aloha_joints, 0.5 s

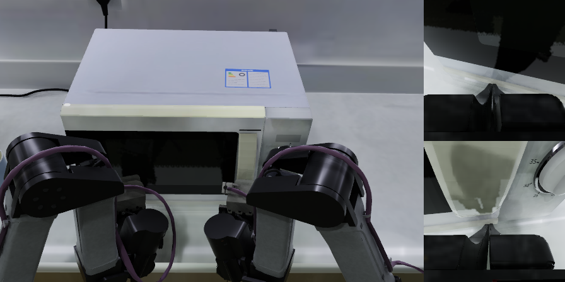R joints 65 122 27 76 76 12, 277 -109 17, 97 -22 -8, -21 -97 12, 0. L joints -59 117 19 74 -78 -19, 274 168 18, 94 34 -9, 33 -94 -8, 0. Camera -255 -13 714, 73 -2 -68, -1 -100 2
[-1.037, 2.041, 0.333, 1.284, -1.368, -0.338, 0.00, 1.126, 2.122, 0.467, 1.320, 1.333, 0.203, 0.00]

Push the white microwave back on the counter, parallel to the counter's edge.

[-1.000, 1.976, 0.390, 1.294, -1.375, -0.347, 0.00, 1.070, 2.102, 0.537, 1.369, 1.367, 0.185, 0.00]
